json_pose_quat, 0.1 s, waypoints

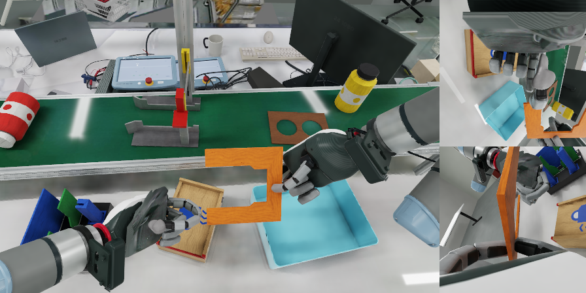R 413 -138 319, -43 86 -28, 66 9 -75, 3, tips -25 110 199, -22 129 203, -33 93 138, -54 91 136, -77 93 132. L 368 26 270, -3 -100 6, 69 -6 -72, 18, tips 4 111 194, 7 147 197, 21 107 130, 41 110 127, 63 116 119. Camera 182 11 825, 56 -6 -83, -4 -100 5
{"right": {"position": [0.413, -0.138, 0.319], "rotation": [0.596, -0.672, -0.435, -0.064], "gripper": 0.003, "thumb": [-0.025, 0.110, 0.199], "index": [-0.022, 0.129, 0.203], "middle": [-0.033, 0.093, 0.138], "ring": [-0.054, 0.091, 0.136], "little": [-0.077, 0.093, 0.132]}, "left": {"position": [0.368, 0.026, 0.270], "rotation": [0.265, 0.266, 0.631, -0.679], "gripper": 0.018, "thumb": [0.004, 0.111, 0.194], "index": [0.007, 0.147, 0.197], "middle": [0.021, 0.107, 0.130], "ring": [0.041, 0.110, 0.127], "little": [0.063, 0.116, 0.119]}}

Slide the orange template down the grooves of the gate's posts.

{"right": {"position": [0.414, -0.138, 0.320], "rotation": [0.593, -0.672, -0.440, -0.065], "gripper": 0.000}, "left": {"position": [0.369, 0.030, 0.273], "rotation": [0.265, 0.263, 0.634, -0.678], "gripper": 0.026, "thumb": [0.004, 0.112, 0.194], "index": [0.007, 0.146, 0.196]}}
